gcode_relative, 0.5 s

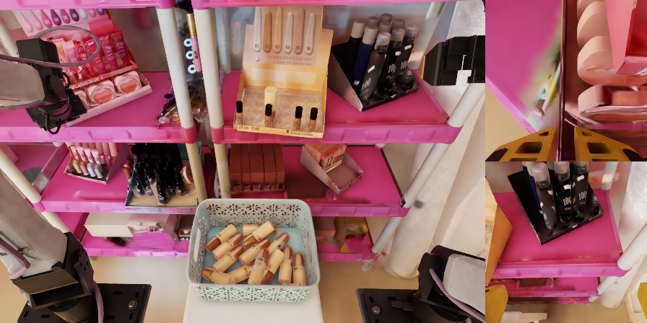R 276 -339 501, 83 0 -56, 0 -100 -1, 94. L 388 463 328, 57 49 -66, 66 -75 0, 12. Camera -168 -4 740, 70 4 -71, 3 -100 -3

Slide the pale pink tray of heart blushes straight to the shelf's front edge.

T2 G91 G1 X0.3 Y7.0 Z0.0 A0.3 B-0.1 C-6.8 S0.0
